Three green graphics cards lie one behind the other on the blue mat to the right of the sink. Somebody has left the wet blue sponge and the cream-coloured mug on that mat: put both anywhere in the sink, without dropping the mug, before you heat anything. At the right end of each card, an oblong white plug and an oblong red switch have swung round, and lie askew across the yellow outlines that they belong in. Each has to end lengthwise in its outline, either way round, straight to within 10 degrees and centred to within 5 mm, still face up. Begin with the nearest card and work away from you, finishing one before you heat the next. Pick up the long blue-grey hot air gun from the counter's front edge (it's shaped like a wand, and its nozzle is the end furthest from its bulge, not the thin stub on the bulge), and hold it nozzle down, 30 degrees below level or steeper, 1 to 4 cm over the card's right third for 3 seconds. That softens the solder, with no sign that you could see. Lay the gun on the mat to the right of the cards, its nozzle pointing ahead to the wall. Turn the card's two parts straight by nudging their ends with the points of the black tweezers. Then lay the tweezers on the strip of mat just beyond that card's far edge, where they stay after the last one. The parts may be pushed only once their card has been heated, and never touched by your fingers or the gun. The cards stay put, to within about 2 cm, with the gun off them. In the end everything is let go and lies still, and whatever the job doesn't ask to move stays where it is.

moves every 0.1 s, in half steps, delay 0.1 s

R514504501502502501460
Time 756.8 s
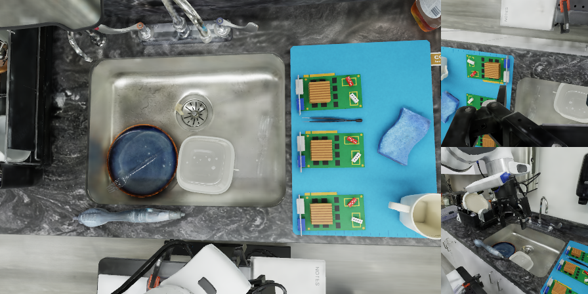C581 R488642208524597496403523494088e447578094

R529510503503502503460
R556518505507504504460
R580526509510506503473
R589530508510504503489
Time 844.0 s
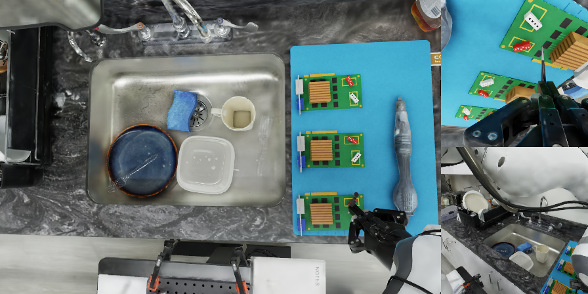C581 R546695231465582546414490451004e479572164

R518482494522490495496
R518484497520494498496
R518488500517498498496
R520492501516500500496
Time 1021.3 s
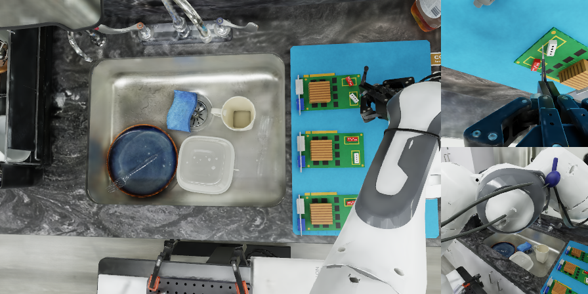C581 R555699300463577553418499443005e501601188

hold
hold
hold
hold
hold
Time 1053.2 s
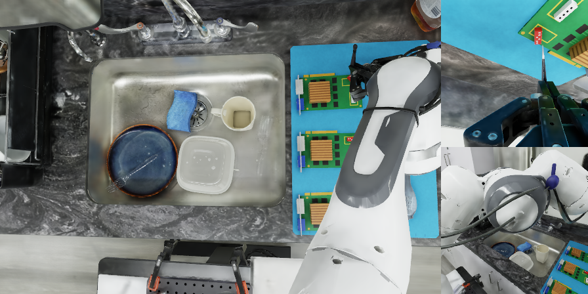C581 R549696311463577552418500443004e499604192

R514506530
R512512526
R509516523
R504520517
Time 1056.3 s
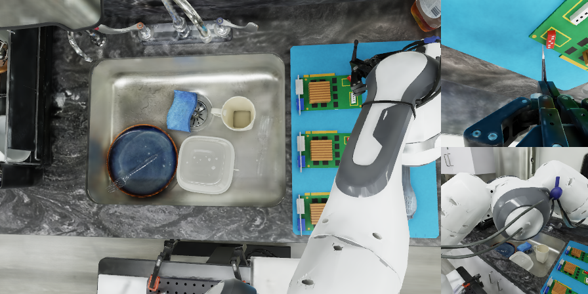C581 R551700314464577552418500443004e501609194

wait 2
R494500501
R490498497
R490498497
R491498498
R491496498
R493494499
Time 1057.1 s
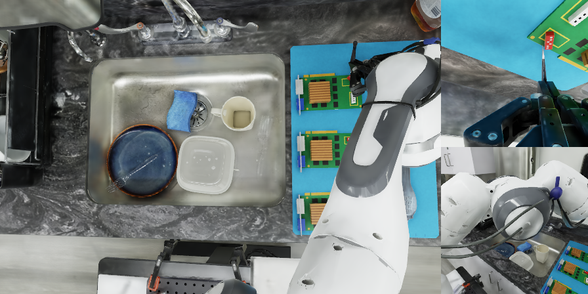C581 R550700313463577552418500443004e501609194

R489492494
R488492490
R488492490
R488496490
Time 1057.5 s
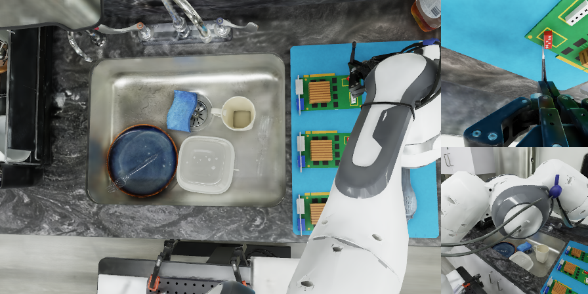C581 R549700313463577552418500443004e500608194

R488500490
R489502494
R491502495
R494500498
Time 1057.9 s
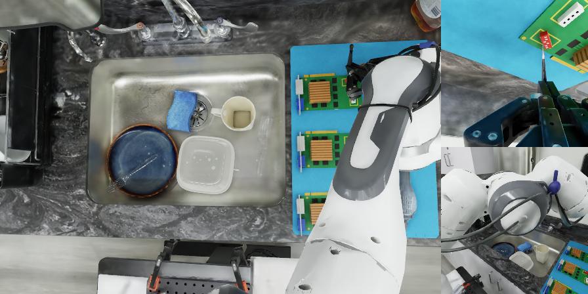C581 R548700312463577552418500443004e500606193

R496496502
R496496502
R496496502
R496496502
hold
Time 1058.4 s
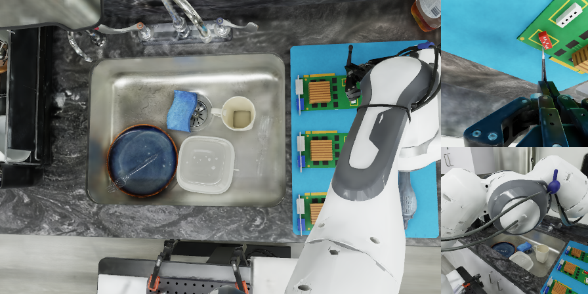C581 R548700311463577552418500443004e499605193

hold
hold
hold
hold
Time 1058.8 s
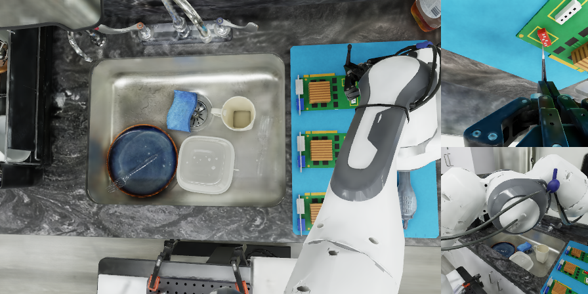C581 R547700312463577552418500443004e499605193

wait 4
R500500497
R499500494
R498500493
R498500493
R499498494
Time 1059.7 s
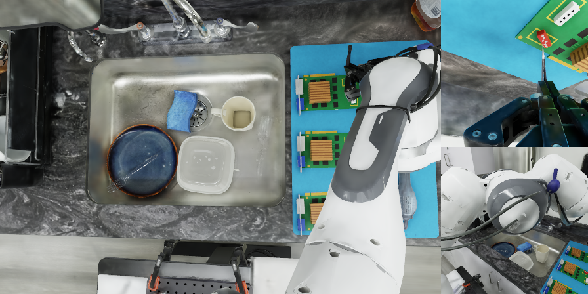C581 R547700311463577552418500443004e499605193

R498498496
R498498496
R497500495
R498500496
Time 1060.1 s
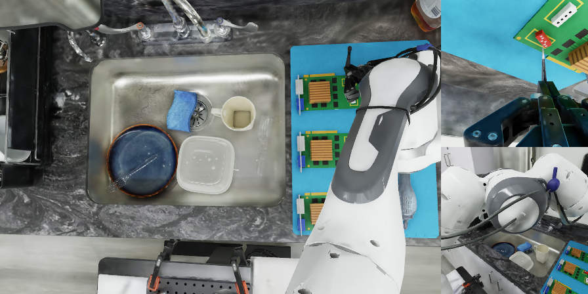C581 R547700311463577552418500443004e499604192

hold
hold
hold
hold
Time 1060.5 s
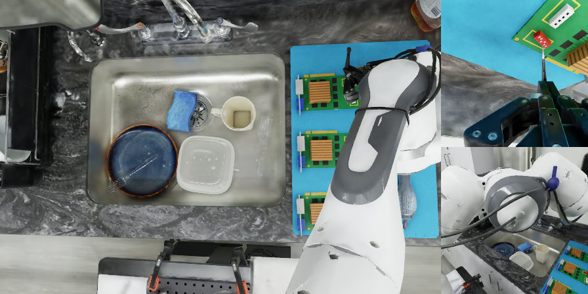C581 R547700310463577552418500443004e499604192

hold
R499496502
R497494503
R496490507
R494488511
R494486511
R494486508
R497488500
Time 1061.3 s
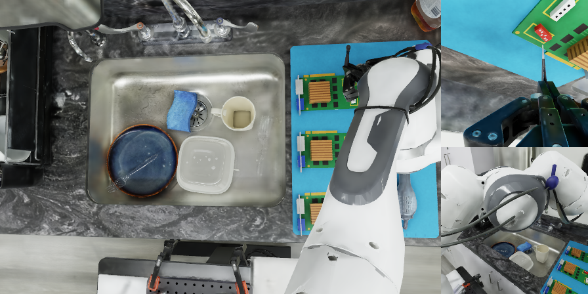C581 R546698311463577553418501442004e499603192

R501488493
R501490483
R503490477
R507492469
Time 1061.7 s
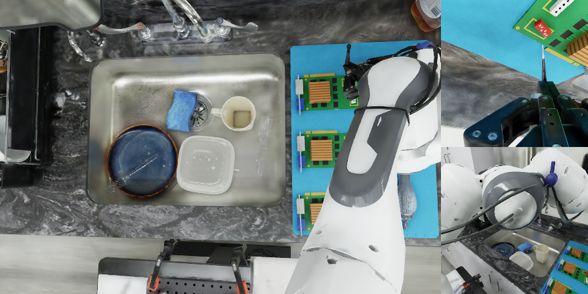C581 R546696311464577553418501442004e498602191

R510492466
R510496469
R510498472
R507500482
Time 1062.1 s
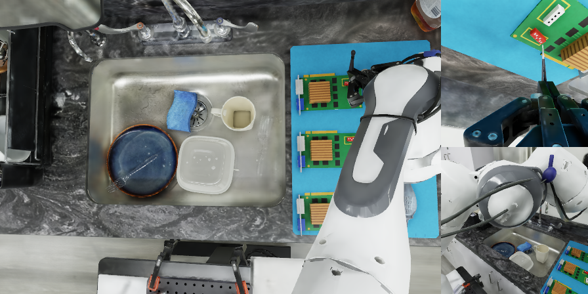C581 R548696307464577553418501443004e498600189

R506502489
R504506495
R503508500
R506512499
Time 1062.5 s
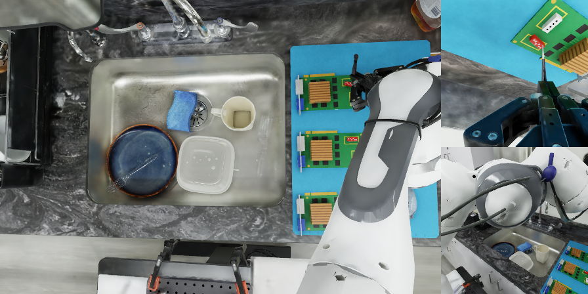C581 R550696305465577553417501443004e499599188

R509516502
R507522504
R503526505
R503526505
R505524507
R508520506
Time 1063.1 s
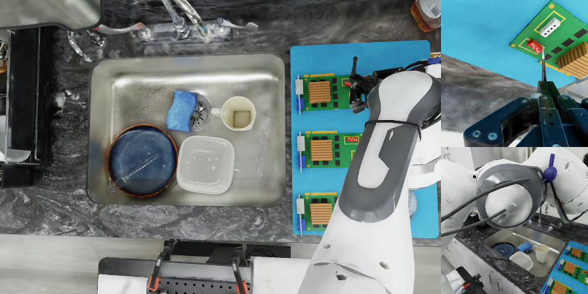C581 R549697304464577552418500443004e499599188

R508516506
R509514508
R508514509
R508514509
R508512509
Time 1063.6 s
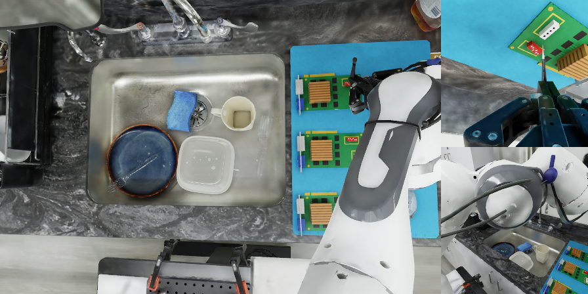C581 R549698304464577552418500443004e499600188

R508510509
R508504509
R506500508
R503496505
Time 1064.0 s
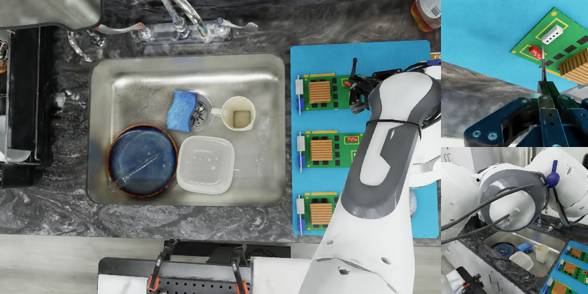C581 R550700304464577553418500443004e500601189

R499496502
R497498500
R496500499
R496500499
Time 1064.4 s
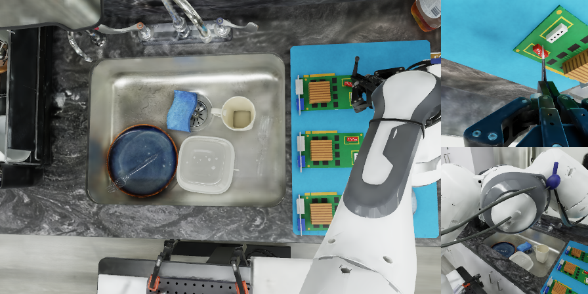C581 R551699305463577553418500443004e500602189

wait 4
R502502501
R503506505
R505506509
R507506514
R509504515
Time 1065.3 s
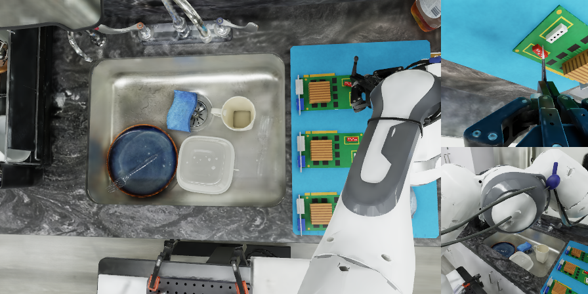C581 R550700305463577552418500443004e500602190

R507502514
R507500511
R505500507
R503500505
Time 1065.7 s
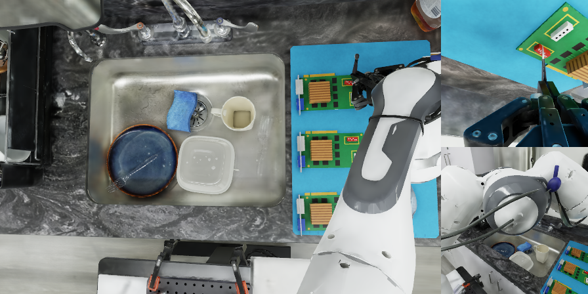C581 R551700307463577553418501442004e501604190

R502502504
R502502504
R503504503
R503504503
R503504503
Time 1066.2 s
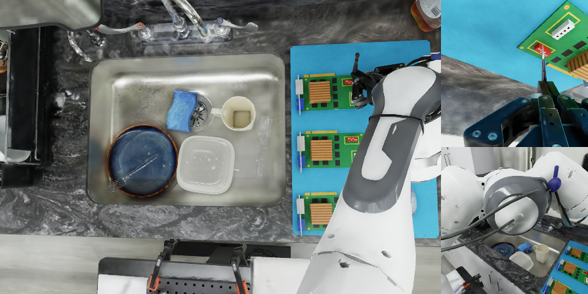C581 R551699307463576553418500443004e501604191

hold
hold
hold
hold
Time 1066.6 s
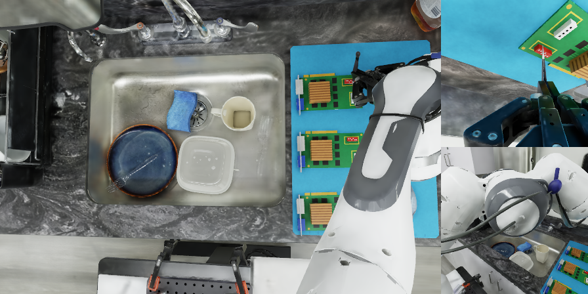C581 R551700308463576553418500443004e501605191

hold
hold
hold
hold
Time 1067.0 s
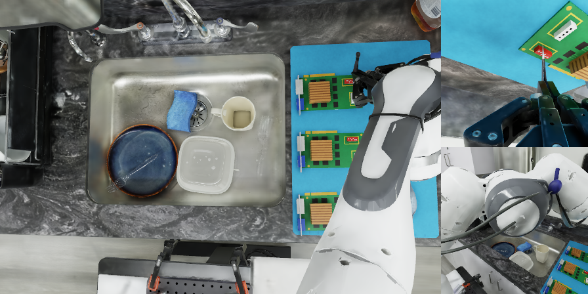C581 R551700307463577552418500443004e501605191

R502496494
R506492489
R509484486
R511478483
R506470487
R498466490
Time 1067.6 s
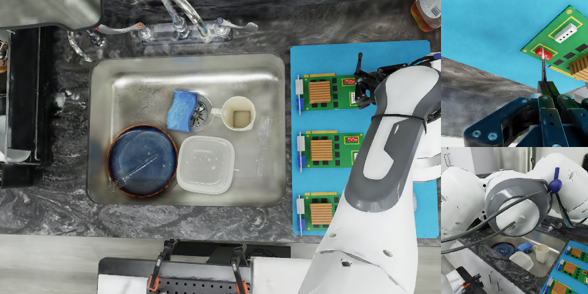C581 R553699307464577552418500443004e501605191

R489464494
R485464496
R483470496500498497496
R480476496497494495496
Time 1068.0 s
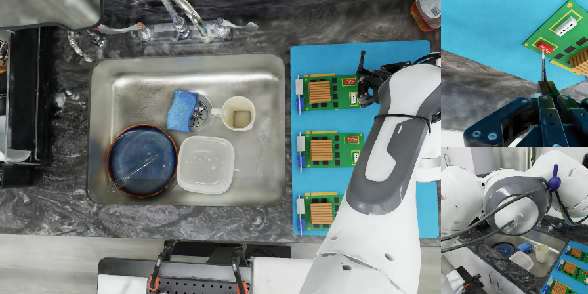C581 R553696307464577552418500443004e501604191

R473488498494488485496
R466496500491482477496
R461502504487476469496
R460506508486472460496
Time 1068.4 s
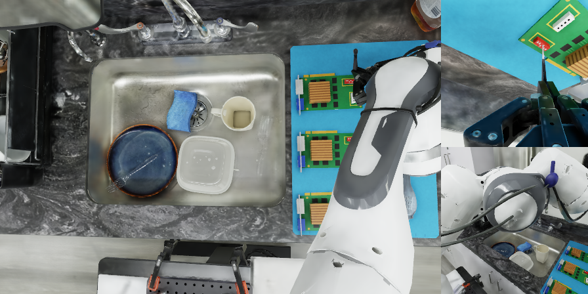C581 R550696308465581547422503437004e498603192

R464508509484470456496
R470508509486470454496
R478506505486470457496
R487502503486470457496
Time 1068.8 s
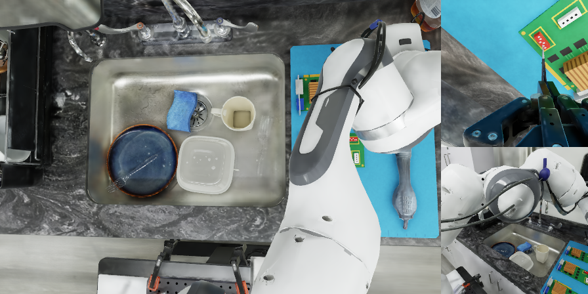C581 R544699311477591534435512425004e492602196

R496498502486470457496
R502496504486470457496
R502494507487470459496
R502496510487470459496
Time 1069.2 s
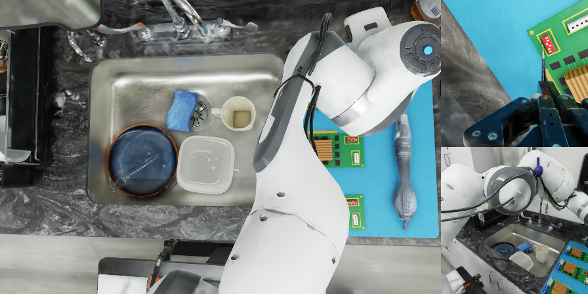C581 R543701312493597523452517414004e487602200

R503498513487470459496
R503500513486468457496
R503504515486468457496
R503508515487468459496
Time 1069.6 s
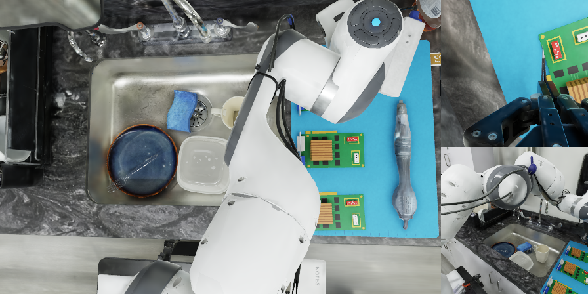C581 R543700313511598514470517406004e481602203

R504512517487468459496
R504514517486466460496
R504516514486466460496
R503514515486466460496
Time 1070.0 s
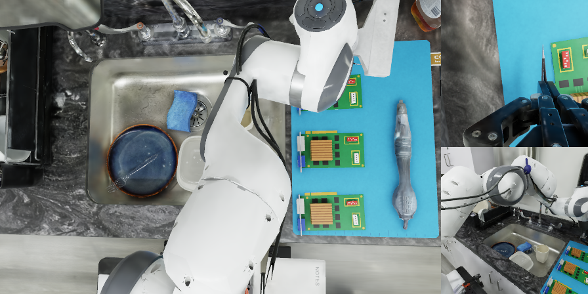C581 R544701316530595509489513401004e475604207

R501514514486466460496
R501516511486468460496
R499530507488472467496
R499542502490476474496
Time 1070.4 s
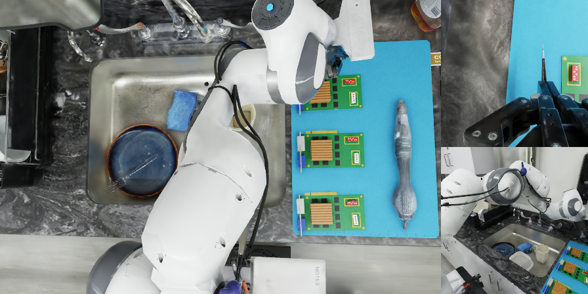C581 R544702319548587508507505400004e469606210

R500544497493482484496
R502542494495488491496
R504536493498492496496
R504530493
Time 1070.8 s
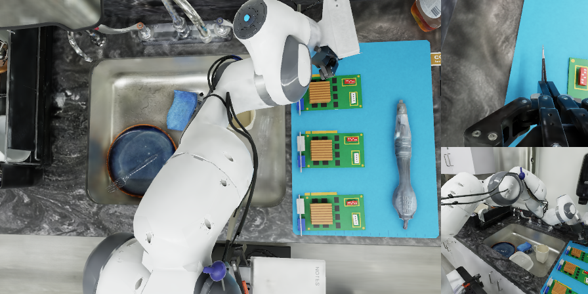C581 R544707320556583508515499401004e466609212

R502526494
R501526493
R499524494
R499522494
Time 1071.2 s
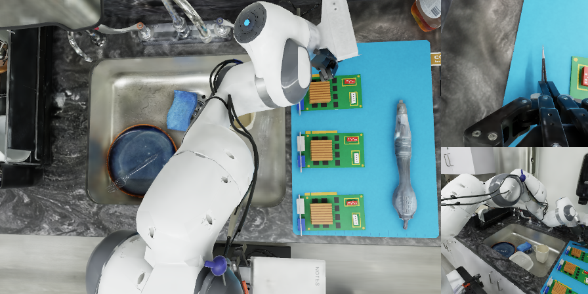C581 R544710320556582508516499401004e466611213

R499520494
R501516496
R501514496
R501510496
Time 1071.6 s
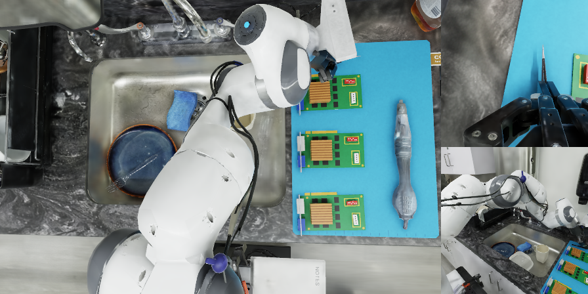C581 R544711320556582508516499401004e466612213

R501510496
R501510496
R499510494
R499508492
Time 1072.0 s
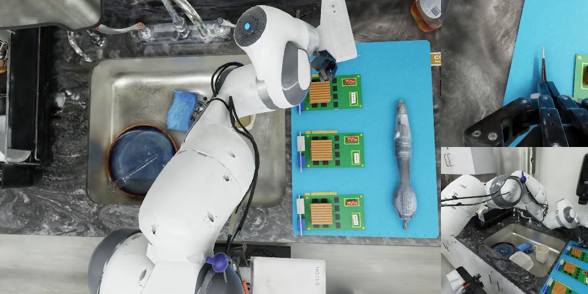C581 R544712320556582509517500401004e466612213

R498504493
R498500496
R498498496
R498498496
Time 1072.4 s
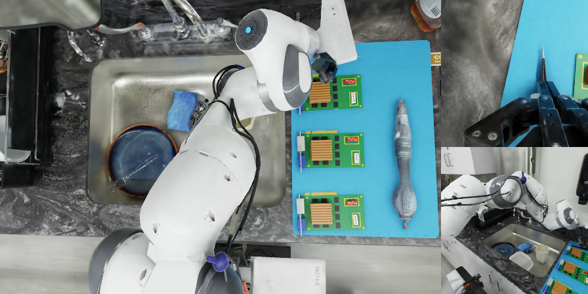C581 R544713320556582510518500402004e466612213

R498498496
R498498496
R498498496
R498498496
R498498496
R498498496
R498498496
R497498497
R497498497
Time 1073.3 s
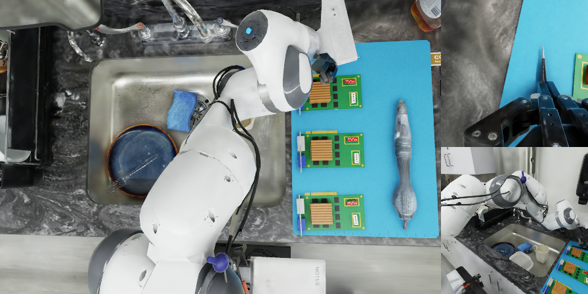C581 R544713320556582510518500402004e466612213

hold
hold
hold
hold
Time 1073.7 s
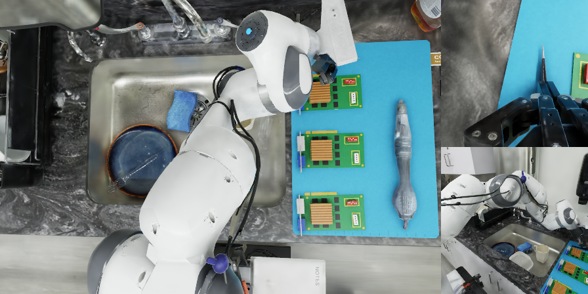C581 R544713319556582510518500402004e466611213

hold
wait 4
R502498501500500500516
R502498501498500499516
R502500501498500499516
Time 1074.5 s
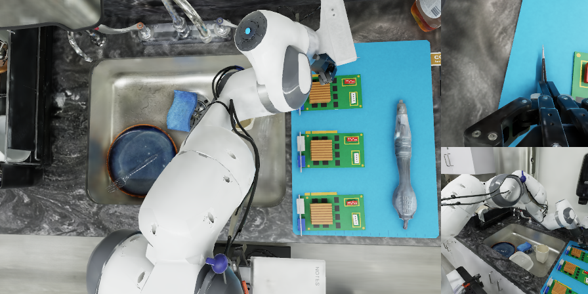C581 R544713319556582510518500402010e466611213

R502500501498500499505
hold
hold
hold
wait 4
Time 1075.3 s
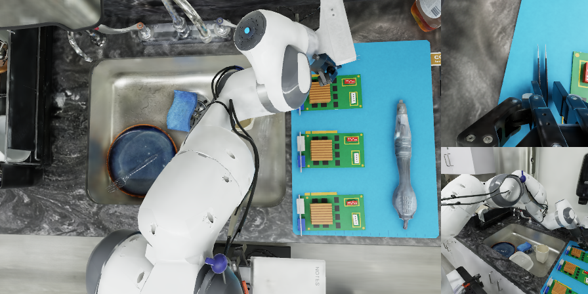C581 R544713319556582509518499402020e466611213

hold
hold
hold
hold
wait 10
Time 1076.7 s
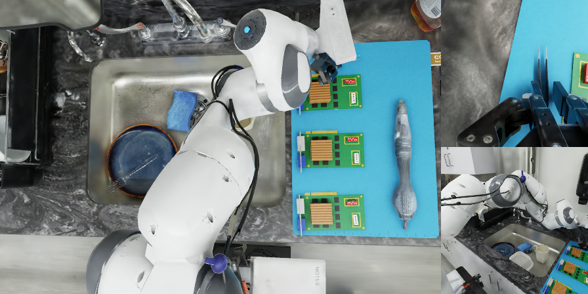C581 R544713319556582509518499402020e466611213

hold
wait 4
R497488497
R491478495
R478450489
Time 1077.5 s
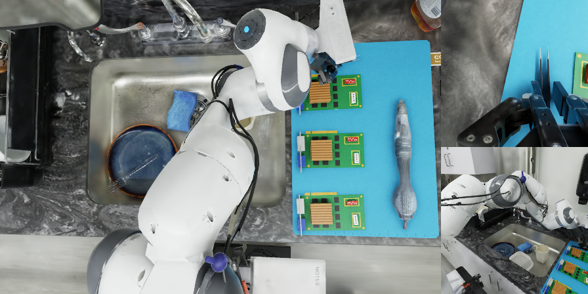C581 R544713320557582510518499402020e466611213

R466424482
R453402459
R443390434
R442400403
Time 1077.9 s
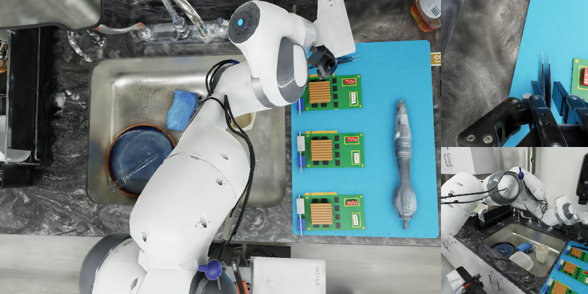C581 R542704321558581511519500402020e465607211

R444416379
R455444388498502506500
R462468404499502507500
R467484426501502506500
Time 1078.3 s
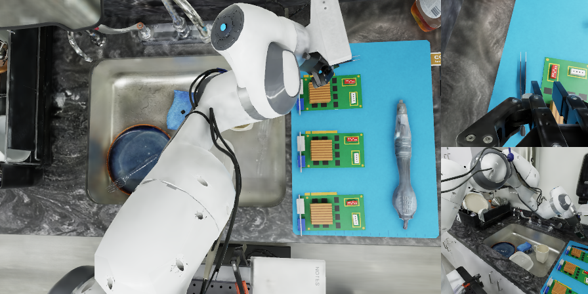C581 R538692312558581510518499402020e461595204

R472490443
R477494458
R478496467
R480496473
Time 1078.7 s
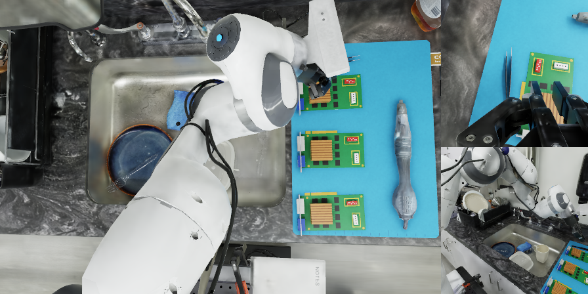C581 R536691306558581508517498401020e460590200

R482494475
R482494478
R482492478
R483496476
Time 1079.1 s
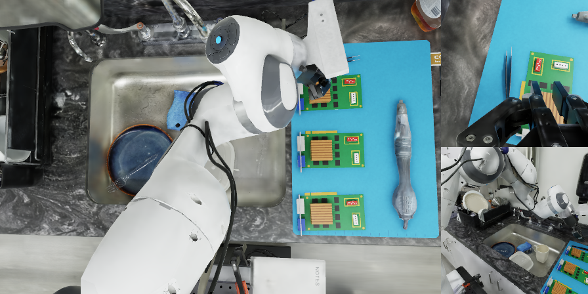C581 R536690306558581509517499402020e460589199

R486502473
R491510477
R497514485
R502512494
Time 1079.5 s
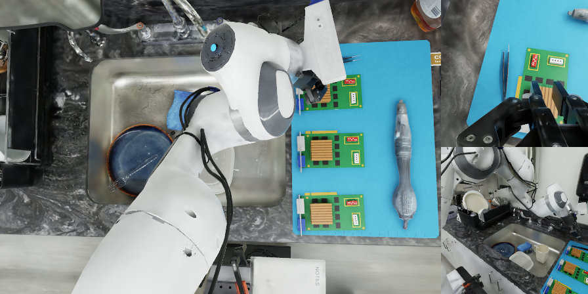C581 R533689304557582510517500402020e459586197

R504508501
R505504507
R504502508
R504502508
